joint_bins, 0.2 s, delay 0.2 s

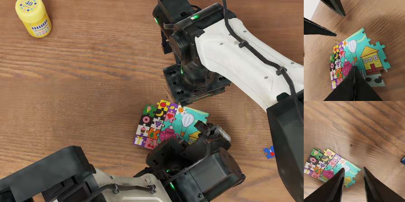R joints 33 126 97 -57 1 10, 367 -15 47, 6 2 -100, 38 -92 0, 34. L joints -58 109 41 6 -41 -3, 280 12 15, 75 5 -66, -45 -70 -55, 0. Camera 5 1 850, 39 7 -92, 6 -100 -5

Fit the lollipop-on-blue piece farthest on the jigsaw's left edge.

119 106 95 139 128 181 99 128 128 128 128 128 128 0
